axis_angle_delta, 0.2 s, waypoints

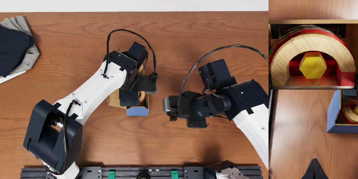R 192 -97 193, -2 55 -83, 100 3 0, 0. L 298 38 97, -1 -14 -99, -100 -2 1, 82. Camera 61 32 795, 34 0 -94, 0 -100 0

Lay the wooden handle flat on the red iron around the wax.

right position: 0.0 0.0 0.0; rotation: -0.14 0.88 -0.46 0.1
left gripper: 7.7
